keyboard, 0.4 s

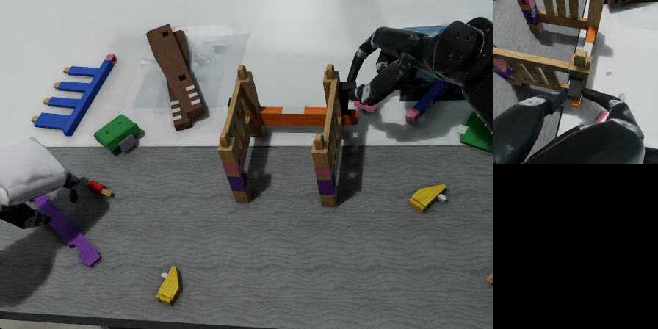R 10 631 607, -70 71 -3, -3 0 100, 13, tips 3 93 172, 5 131 183, -7 91 119, -28 92 121, -46 95 119. L -388 683 509, -2 100 5, 76 -1 66, 33, tips 14 101 164, 16 159 170, 22 103 108, 41 105 108, 58 110 105. Camera 720, -15 77 62, 98 19 0

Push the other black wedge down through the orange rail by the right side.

R> x13 L> a10 f7 k2 l1 z5
